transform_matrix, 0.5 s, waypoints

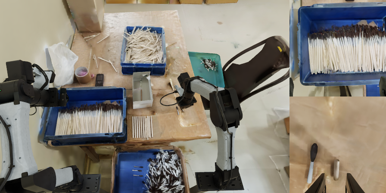R 405 -222 33, 1 0 -100, 33 -94 0, 24. L 270 376 355, 48 0 -88, 2 -100 1, 98. Camera -112 26 950, 55 -2 -84, -2 -100 1
right matrix: 0.945 0.328 0.009 0.405 0.328 -0.945 0.002 -0.222 0.009 0.001 -1.000 0.033; gripper: 0.024
left matrix: 0.878 0.018 0.478 0.270 0.022 -1.000 -0.001 0.376 0.478 0.011 -0.878 0.355; gripper: 0.098

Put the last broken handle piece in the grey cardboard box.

right matrix: 0.944 0.329 -0.017 0.402 0.329 -0.944 -0.008 -0.222 -0.019 0.002 -1.000 0.014; gripper: 0.025
left matrix: 0.878 0.018 0.479 0.270 0.022 -1.000 -0.002 0.376 0.478 0.012 -0.878 0.355
